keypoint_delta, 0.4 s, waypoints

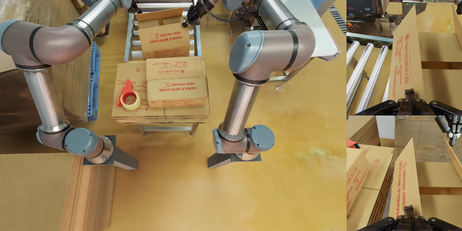R 65 713 816, -66 74 -10, -17 -2 99, 1. L -196 722 922, 55 83 10, 17 1 -99, 0. Camera 1822, 0 93 36, 100 0 0

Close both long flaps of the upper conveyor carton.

R495522528499499506501500497 L505521470502499506504499498
